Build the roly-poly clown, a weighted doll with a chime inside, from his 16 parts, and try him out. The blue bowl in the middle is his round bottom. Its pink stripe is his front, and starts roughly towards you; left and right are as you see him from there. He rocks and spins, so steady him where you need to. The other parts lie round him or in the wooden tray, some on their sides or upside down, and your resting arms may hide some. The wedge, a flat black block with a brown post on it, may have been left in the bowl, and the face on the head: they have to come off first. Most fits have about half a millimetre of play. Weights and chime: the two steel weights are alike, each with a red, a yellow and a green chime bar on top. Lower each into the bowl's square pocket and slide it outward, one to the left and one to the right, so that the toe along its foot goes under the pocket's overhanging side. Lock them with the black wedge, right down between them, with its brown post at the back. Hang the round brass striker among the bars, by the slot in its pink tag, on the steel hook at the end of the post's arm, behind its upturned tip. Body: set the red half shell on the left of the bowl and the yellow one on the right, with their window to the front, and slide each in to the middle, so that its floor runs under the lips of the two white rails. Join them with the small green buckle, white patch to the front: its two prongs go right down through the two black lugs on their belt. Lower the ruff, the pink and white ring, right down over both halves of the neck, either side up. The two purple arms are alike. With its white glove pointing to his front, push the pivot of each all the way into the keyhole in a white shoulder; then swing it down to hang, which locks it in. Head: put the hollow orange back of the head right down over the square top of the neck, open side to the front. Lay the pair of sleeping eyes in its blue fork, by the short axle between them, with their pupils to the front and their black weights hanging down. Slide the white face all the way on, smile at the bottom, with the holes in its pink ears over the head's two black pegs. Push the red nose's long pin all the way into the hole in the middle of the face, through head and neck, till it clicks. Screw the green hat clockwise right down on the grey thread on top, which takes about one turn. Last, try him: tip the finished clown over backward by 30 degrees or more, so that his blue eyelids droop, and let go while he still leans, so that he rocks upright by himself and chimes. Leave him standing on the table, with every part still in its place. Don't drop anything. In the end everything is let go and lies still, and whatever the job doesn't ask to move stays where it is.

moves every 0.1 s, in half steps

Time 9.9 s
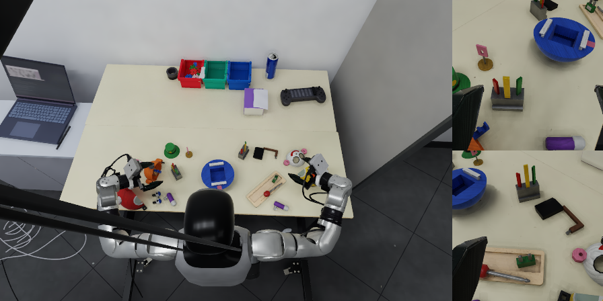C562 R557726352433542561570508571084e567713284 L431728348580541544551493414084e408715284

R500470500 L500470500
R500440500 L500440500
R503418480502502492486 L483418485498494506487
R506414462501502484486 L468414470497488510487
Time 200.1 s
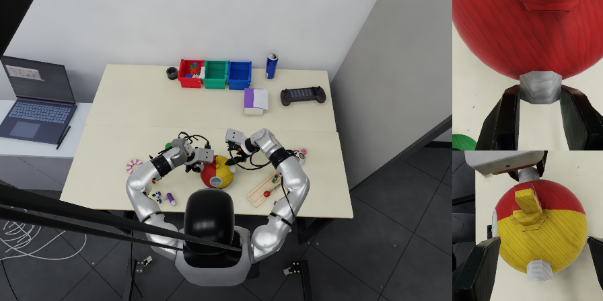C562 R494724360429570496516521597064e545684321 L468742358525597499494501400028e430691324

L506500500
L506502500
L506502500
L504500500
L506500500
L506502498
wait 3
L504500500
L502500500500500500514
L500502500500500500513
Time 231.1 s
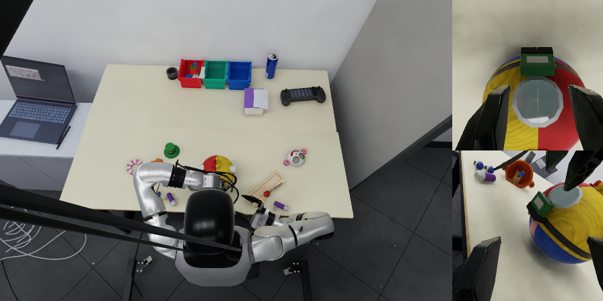C562 R505746323412502547538442572064e566707296 L485738336502597524400500506044e439679326

L502496500
hold
hold
hold
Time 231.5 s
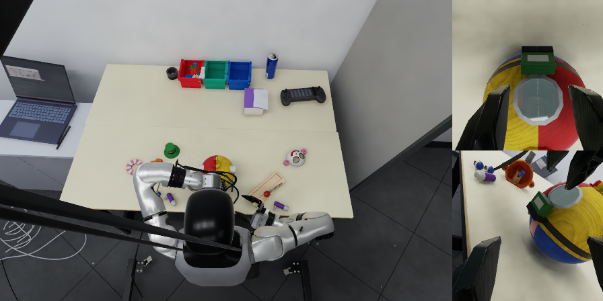C562 R505746323412502547538442572064e566707296 L485737336502597524400500506044e439678325

L490490503492492494540
L478480503483484489540
L468472506477476483525
L466472502473476479506
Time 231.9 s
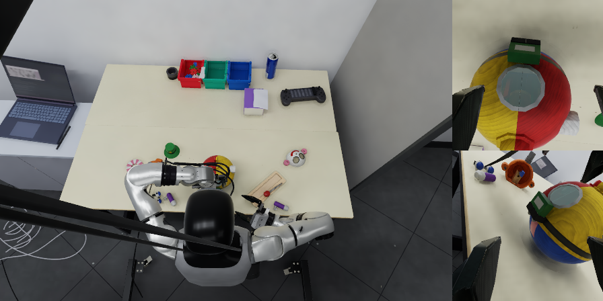C562 R505746323412502547538442572064e566707296 L480733337506598516400507494083e432678322

L464474502471474478500
L464476502471474478500
L462478502471474478500
L462480504473472477500
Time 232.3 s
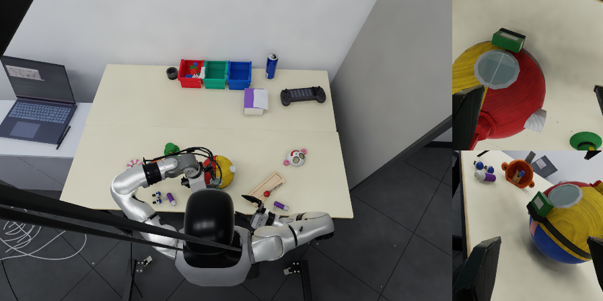C562 R505746323412502547538442572064e566707296 L472729338517598502405517474083e423679317

L462482506473472477500
L462484506473470477500
L460484508475470475500
L460484508477468475500
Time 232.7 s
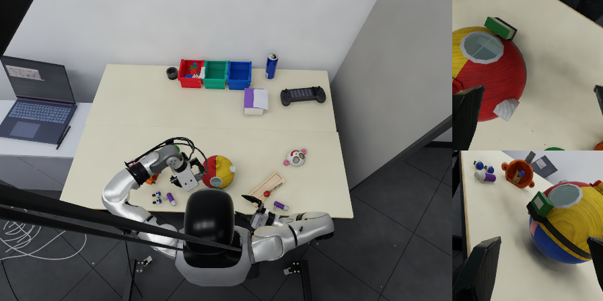C562 R505746323412502547538442572064e566707296 L464727340531595492415524453083e417681312

L458486510477468477500
L458486510477468477500
L459488512479468477500
L457490512479466477500
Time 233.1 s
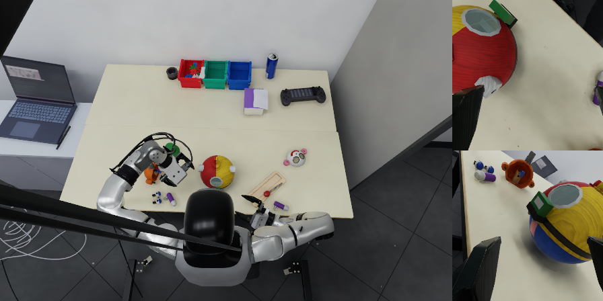C562 R505746323412502547538442572064e566707296 L456724342544589488430526434083e414682308

L455494512479464477500
L455494512479464477500
L455494512481464479500
L453494515481462479500
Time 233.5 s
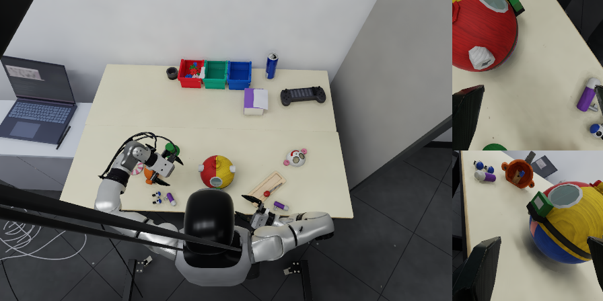C562 R505746323412502547538442572064e566707296 L448724344557581489449525418083e412684305

L453496515483460479500
L451496517483460479500
L451498515485460481500
L451498517485460481500
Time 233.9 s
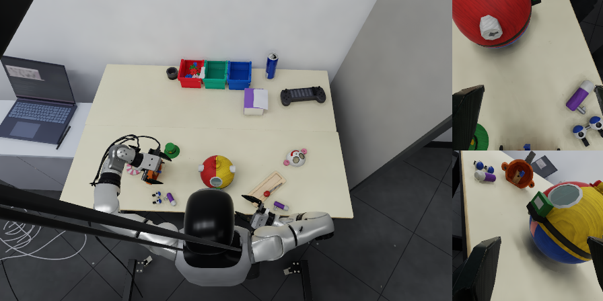C562 R505746323412502547538442572064e566707296 L440723347568573496473520406083e411686303

L449500515485458483500
L447500517485456483500
L447502517487456485500
L447504517487456485500
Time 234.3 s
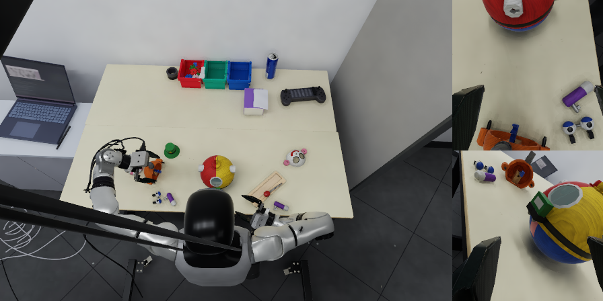C562 R505746323412502547538442572064e566707296 L431723350574567508498514401083e410687302

L447506517487454487500
L445508517489454487500
L445510517489454489500
L443512517489452491500
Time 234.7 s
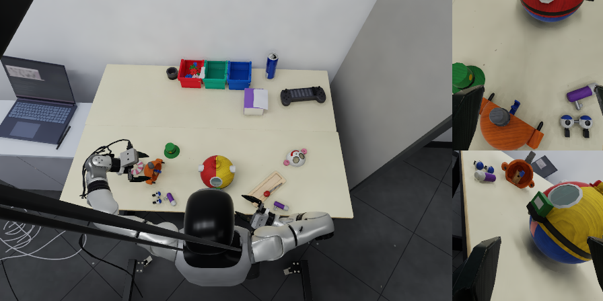C562 R505746323412502547538442572064e566707296 L423725353574563523525507403083e409689301

L445514515491452490500
L443516513492452492500
L445520515492452492500
L445522515492452494500
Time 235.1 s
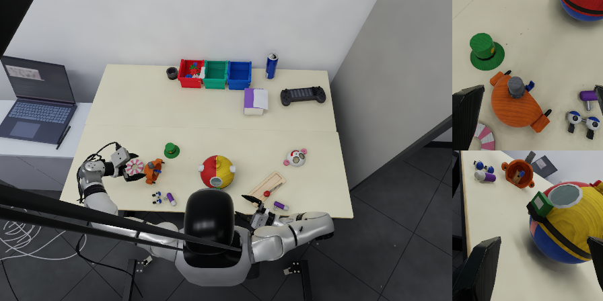C562 R505746323412502547538442572064e566707296 L415727356569561540550501413083e408690299

L443526513492450494500
L443528511492450496500
L447534511494450496500
L449538511494452498500
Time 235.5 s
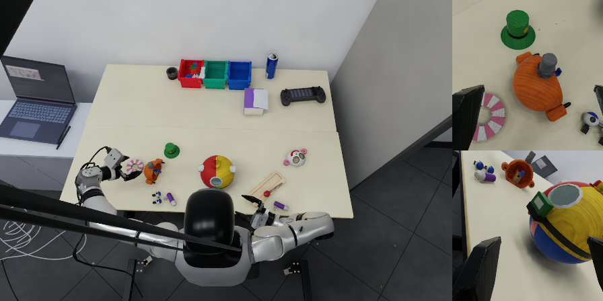C562 R505746323412502547538442572064e566707296 L406732358556561556572497431083e407690297

L450544509494452500500
L450548509494452500500
L456554506496452500500
L460552506496458502500
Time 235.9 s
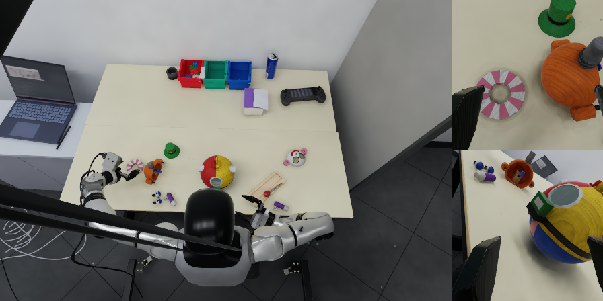C562 R505746323412502547538442572064e566707296 L400740361539562568588496453083e407691296

L472544502496468502500
L474538499498474504500
L478536497498478502500
L482530497498482502500
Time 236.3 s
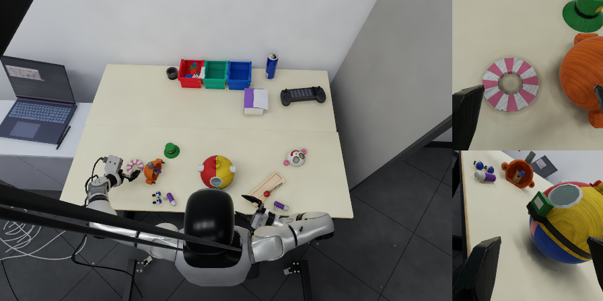C562 R505746323412502547538442572064e566707296 L397746362529563572594496466083e407693296

L482524497498484502500
L484522495498486504500
L486524493498488504500
L486524493496488502500
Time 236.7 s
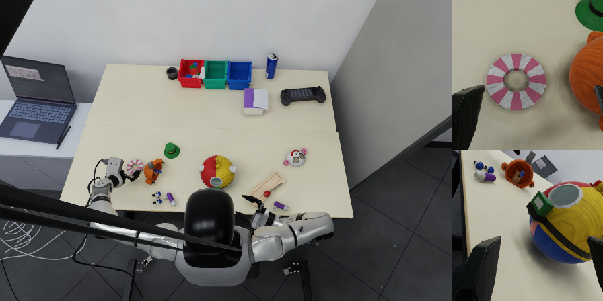C562 R505746323412502547538442572064e566707296 L396749362523563574596497472083e407694296

L484522493496488502500
L484516493496490502500
L485512489496494502500
L487510489e497508490
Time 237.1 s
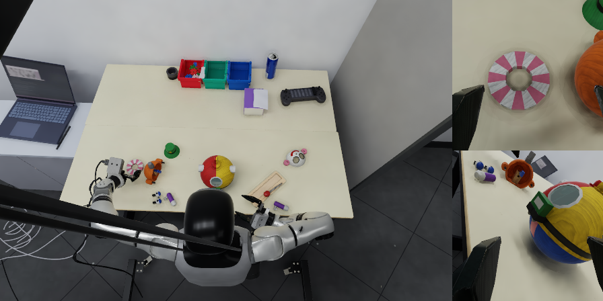C562 R505746323412502547538442572064e566707296 L396751363521563575597497476083e407695297

L487510489e497508490
L490502497
L490496501
L492504494
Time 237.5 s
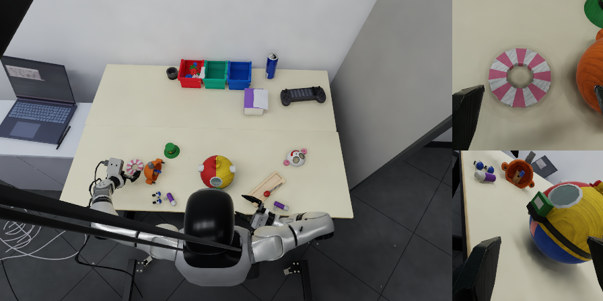C562 R505746323412502547538442572064e566707296 L395751362520563575597497476083e407696296

L492504492
L494504494
L496502496
L496500498
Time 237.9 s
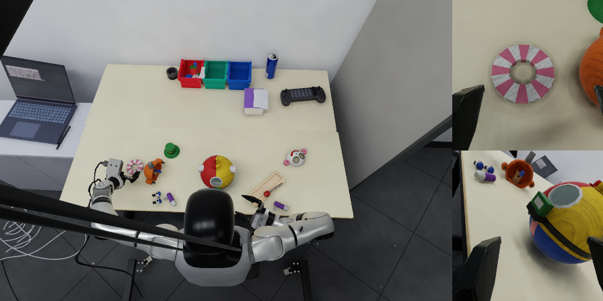C562 R505746323412502547538442572064e566707296 L394752362519564574597497477083e407696296

hold
hold
L498510500500494502500
L496518500500490502500
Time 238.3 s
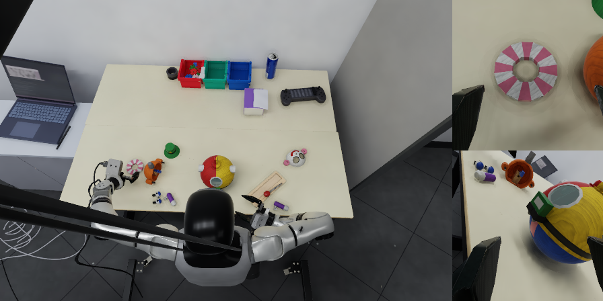C562 R505746323412502547538442572064e566707296 L393753361517565574598499479083e407696296

L498522502502490500500
L502520506502492498500
L502518506502492500500
L498514504502492500500
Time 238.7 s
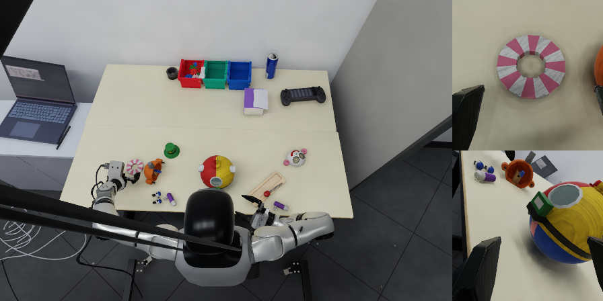C562 R505746323412502547538442572064e566707296 L393756362512565575599500484083e407698296

L500518502500492500500
L502516504500494498500
L502510502
L502506500e500510494
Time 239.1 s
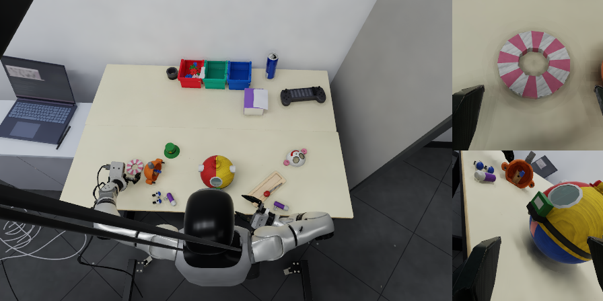C562 R505746323412502547538442572064e566707296 L393758362510565575599500487083e407699296

L502502500
L504498506
L507496510
hold
